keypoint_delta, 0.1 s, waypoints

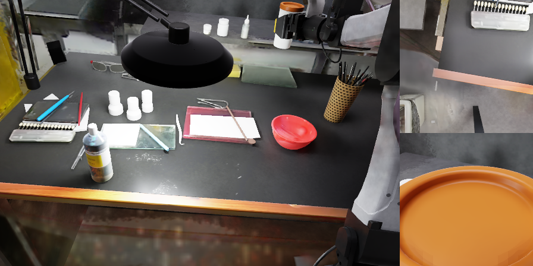R 266 235 797, -45 20 87, 89 1 45, 56. L -417 181 360, -7 89 45, 99 1 15, 94. Camera 484, 5 63 77, 100 -8 0

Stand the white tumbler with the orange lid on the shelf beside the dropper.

R500500498508500504492500496 L500500500500500500500500500
